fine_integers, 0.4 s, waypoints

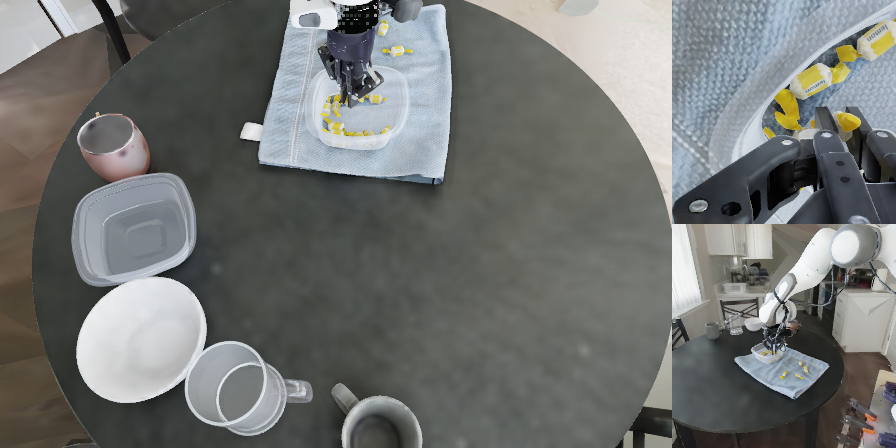R 656 -79 38, 2 0 -100, 71 70 2, 13. Camera 1219 -107 655, -45 0 -89, 1 100 0
65619,-7906,3756,12034,28863,178,1318

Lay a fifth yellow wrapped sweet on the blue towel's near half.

64080,-7832,10418,12088,28985,13,32
